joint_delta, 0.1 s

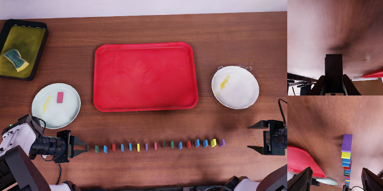R joints -51 85 55 -78 -30 37, 176 -329 115, 21 52 -83, -98 9 -19, 54. L joints 29 90 38 -59 37 -53, 173 231 45, 5 -66 -75, 100 1 5, 19. Camera 27 28 902, 36 -1 -93, -4 -100 0

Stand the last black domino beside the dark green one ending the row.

R500500500500500500501 L500498500500500500494
